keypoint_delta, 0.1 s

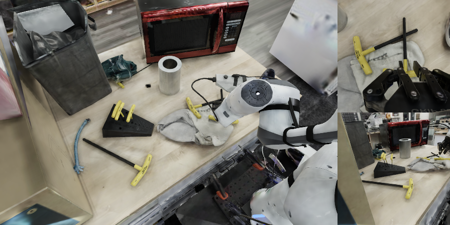R 232 692 473, 4 89 46, 100 0 -10, 31. Camera 760, 0 83 56, 100 0 0

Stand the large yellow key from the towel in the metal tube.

R502506499504501500495501501
